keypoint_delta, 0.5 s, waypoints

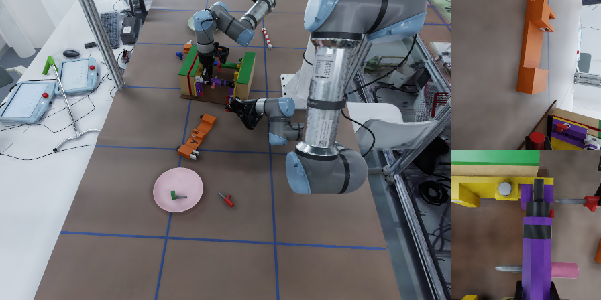R -81 903 1055, 5 100 -2, -22 -1 -98, 31. L 15 961 923, -76 49 44, -50 -86 10, 16. Camera 1026, 0 82 58, 100 0 0

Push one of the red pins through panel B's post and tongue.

R501507499493499471507499531 L500500500508513498492486501
